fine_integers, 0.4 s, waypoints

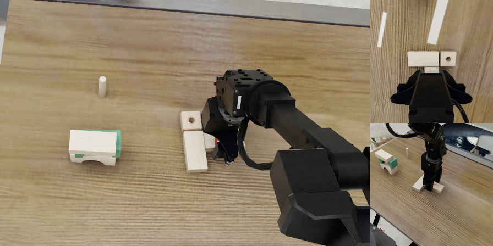R 293 14 20, 0 0 -100, 100 7 0, 44. Camera 0 185 710, 41 -16 -90, -4 -99 15
29325,1432,1955,21429,22942,16,4377

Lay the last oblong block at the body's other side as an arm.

28436,6420,9026,21310,22923,295,4481
